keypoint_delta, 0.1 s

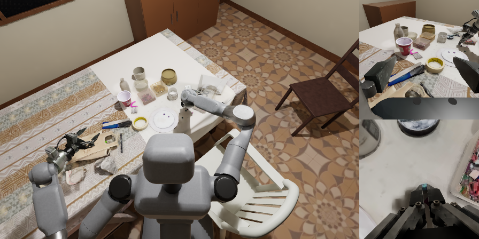R 40 1158 844, -1 91 42, 100 0 3, 10. L -483 902 500, 40 27 88, 91 -4 -40, 88. Camera 1168, -1 85 53, 100 1 0

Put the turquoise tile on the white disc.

R499493498506500499494500499
